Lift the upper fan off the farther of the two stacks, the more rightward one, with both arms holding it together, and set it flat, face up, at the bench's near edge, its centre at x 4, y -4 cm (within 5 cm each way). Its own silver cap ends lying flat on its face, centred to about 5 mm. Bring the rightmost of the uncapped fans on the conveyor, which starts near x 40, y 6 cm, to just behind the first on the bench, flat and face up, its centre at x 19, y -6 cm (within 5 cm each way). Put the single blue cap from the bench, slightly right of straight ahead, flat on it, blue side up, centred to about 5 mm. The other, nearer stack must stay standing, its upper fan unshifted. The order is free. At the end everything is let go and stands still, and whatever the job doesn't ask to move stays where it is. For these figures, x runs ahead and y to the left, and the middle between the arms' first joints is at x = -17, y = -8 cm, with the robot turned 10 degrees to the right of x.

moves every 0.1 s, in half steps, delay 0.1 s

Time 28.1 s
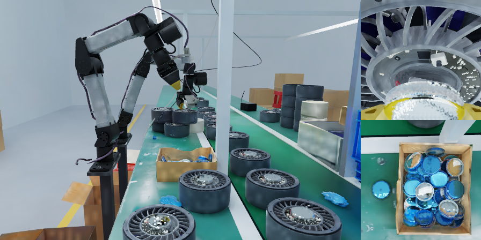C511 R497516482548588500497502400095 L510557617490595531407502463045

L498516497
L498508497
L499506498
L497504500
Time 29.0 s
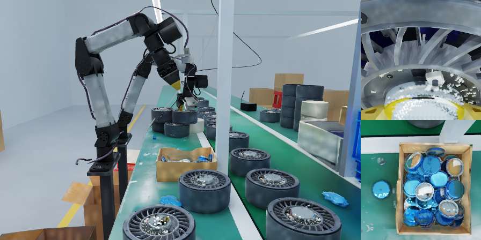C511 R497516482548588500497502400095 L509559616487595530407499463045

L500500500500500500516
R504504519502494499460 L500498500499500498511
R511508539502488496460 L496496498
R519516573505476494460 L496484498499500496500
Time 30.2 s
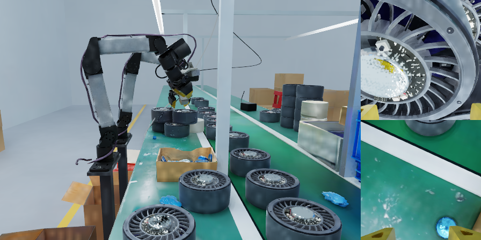C511 R506528527546583532547508412034 L499552612500598521409509458061

R563520687521440475500 L481484471432492448473
R561518691521438475500 L512484476430494445485
R562508693523436473500 L525484477430496445500
R563496697525434469500 L531478475435500446500
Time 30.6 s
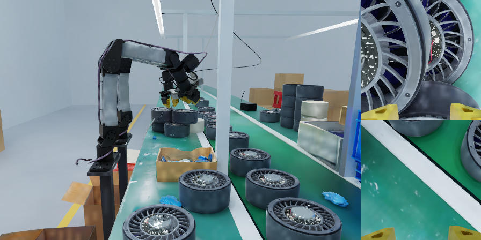C511 R514539554537579550571510431034 L491552612518598492418510444034

R557496696526432471500 L531474475441500447500
R538504686523440473500 L529476476448502454500
R517514679521448477500 L527480480455502459500
R493520649515464484500 L525480484465504466500
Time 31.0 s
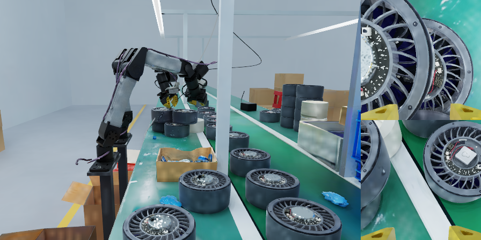C511 R522544583527570566589507456034 L493551611538587468424510436034

R479518627513476488500 L521478485473504470500
R480510591511486492500 L518478487483504477500
R490502567510494493500 L514480489489504481500
R504490542508498494500 L511482492492504486500
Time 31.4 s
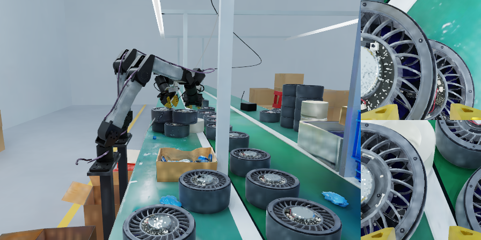C511 R517551601519567571595505469034 L494551610545579459425509435034

R511486524506502495500 L510484493493504488500
R512486516505502496500 L509486496494504489500
R509490513 L508486497496504491500
R508492511 L506488498497502492500
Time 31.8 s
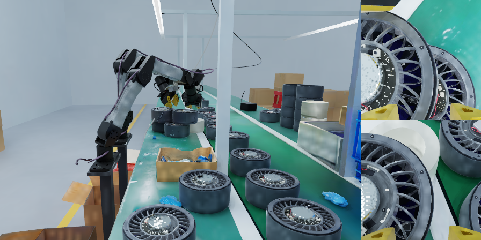C511 R517550603520566572595505470034 L495550609547577457425510435034

R508494511 L503490498
R506496511 L503490498
R503496508 L502492499
R501498504 L500494500
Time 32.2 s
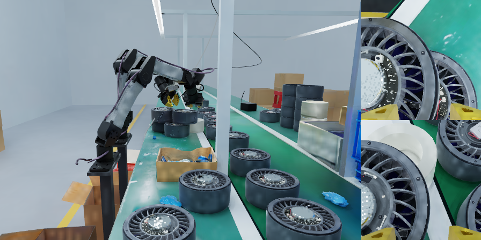C511 R518550604521565573595504469034 L495549609549575455424511435034

L501494502
L501496502
L501496502
hold
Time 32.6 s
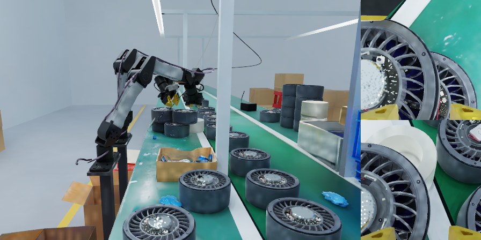C511 R519549605521565573595504469034 L496549609549575455424511435034

hold
R502508509 L502508496500502503500
R505516516 L504518492496504505500
R507528527500496500500 L508532487492508509500
R508538531 L511544484488508514500
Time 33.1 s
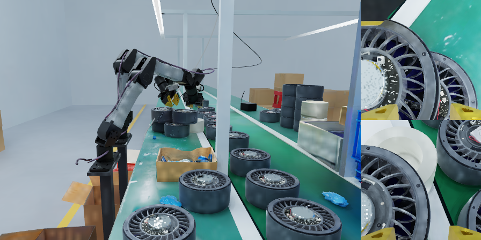C511 R519550607521565573595504470034 L496549609549575455424510436034

R508536531498496501500 L511550482486510515500
R506530528 L510544483489510513500
R505518521 L508532487492508509500
R504510512498498501500 L504526489493506508500
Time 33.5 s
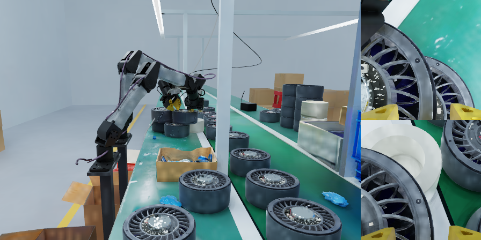C511 R520557612519565573596505471034 L497555606542574448421502438034

R502506506 L502520493496504505500
R500508500 L501514494
R495510494 L501510494
R495510494 L501510494
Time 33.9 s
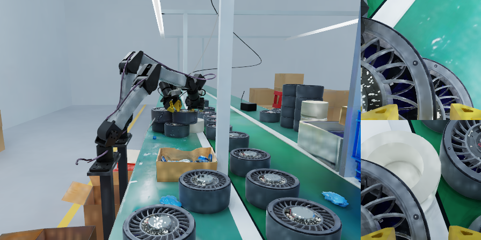C511 R521556614519564574596504472034 L498557606541574447421500439034

R495510494 L501510494
R494510495 L500510497
R495508494 L500510497
R496506495 L499510498
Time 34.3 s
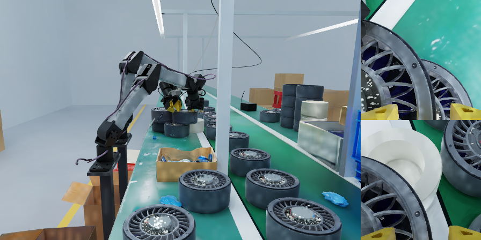C511 R521557613519565574596504472034 L498557605540574446420499440034

R498506497 L499508498
R498506497 L499508498
R498506497 L498508501
R498506497 L498508501
R498504497 L498508501
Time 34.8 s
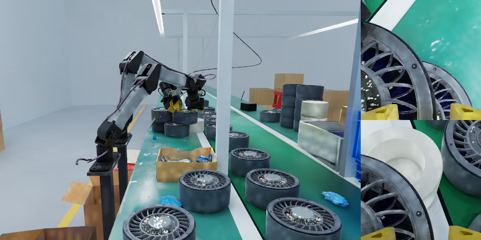C511 R521557613519565573596505472034 L498557605540574445420499440034

R499504498 L497508502
R499504498 L497508502
R499504498 L497508502
R499504498 L497508502
R499504498 L497508502
R499504498 L497508502
R499504498 L497508502
R499504498 L497508502
R499504498 L497508502
R499504498 L497508502
R499504498 L497508502
R499504498 L497508502
R499504498500500500486 L497508502502500503486
R499502498500500500486 L497506502502500503486
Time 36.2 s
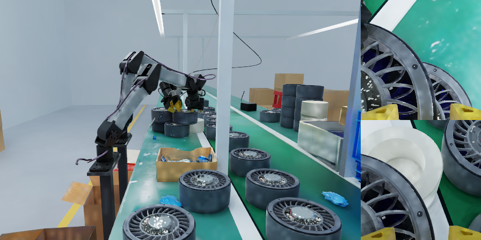C511 R521557613518565573596505472031 L499557605541573445420500440031

R502502499500500500484 L493506500501500504485
R502502499499500498491 L491506502501500504491
R503502498499500498495 L494506505501500504495
L495508506
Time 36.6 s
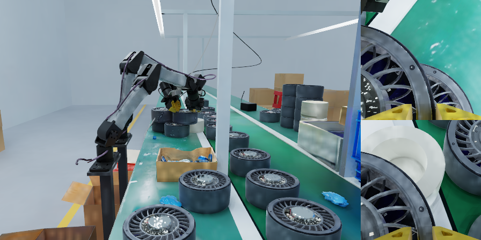C511 R521557613518565574596505472013 L499557604540573445420499440016

L495508506
L494508505
R500502500500500500494 L495508506504498505492
R500502500500502500494 L495506506504498505492
L495508506504498505493
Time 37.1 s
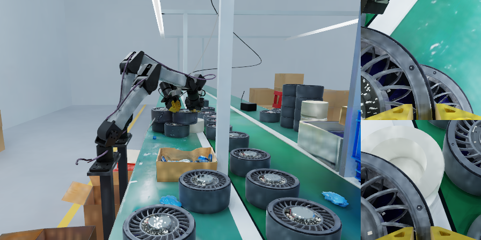C511 R521557613518565574596505473011 L499557604540573444420499441014

L495508506
L494508505
R500502500500500500504 L494506505
L494506505
R500502500500500500490 L494506505502500503488
L494506505
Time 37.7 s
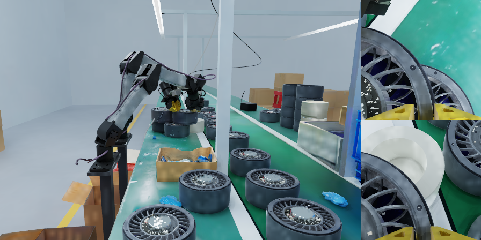C511 R521557613518565574596505473010 L499557604541573444420499440013

L494506505
L495506504
L495506504
R503494498 L498498501
R506488495 L500490500
R510476490 L504478495
R511464487 L507466490
R503454468500502500490 L500458473
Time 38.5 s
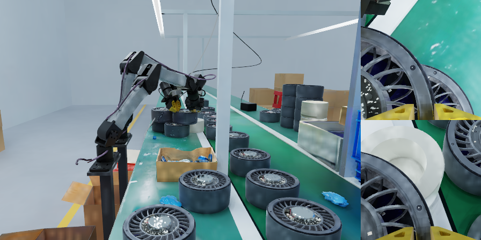C511 R521557613518566573596505472010 L499557604540573444420498440013

R496446451 L494452458503502500490
R479446431502502496490 L474454437503504498490
R466444413502504493490 L459454421501506494490
R452444404504504489490 L448456412503506490490
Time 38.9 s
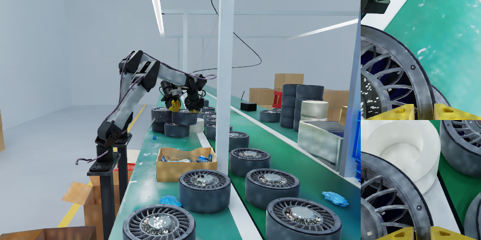C511 R519557605517568571595509469010 L497556597534575444418493443013

R449444401508504487490 L445462409503506488490
R448446392508504484490 L442464401504506485490
R446446386508504484490 L440468395503506483490
R441448377509506481490 L437470387503508483490
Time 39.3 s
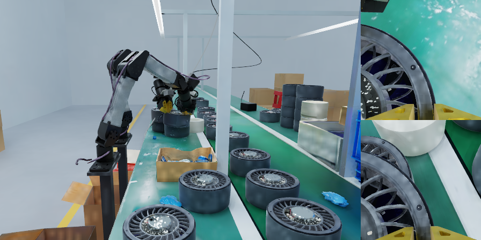C511 R509557590518570569593511465010 L487555583529576442416491446013

R440448371509506481490 L436470383501508482490
R445448374510506480490 L440472385501508482490
R451448382511504477490 L445474392502506479490
R459468401511502477490 L457494408500502480490
